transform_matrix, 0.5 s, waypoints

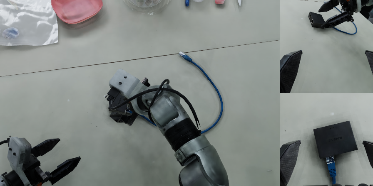R 406 -28 32, 35 52 -78, 81 -59 -3, 85. L 279 104 79, 56 -78 -27, -64 -62 46, 85. Camera 94 -49 746, 42 -3 -91, -8 -100 0
right matrix: 0.480 0.806 0.347 0.406 0.619 -0.592 0.517 -0.028 0.622 -0.033 -0.782 0.032; gripper: 0.085
left matrix: 0.528 -0.635 0.563 0.279 0.086 -0.620 -0.780 0.104 0.845 0.461 -0.272 0.079; gripper: 0.085

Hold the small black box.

right matrix: 0.472 0.799 0.372 0.419 0.610 -0.601 0.516 -0.017 0.636 -0.017 -0.772 0.018; gripper: 0.046
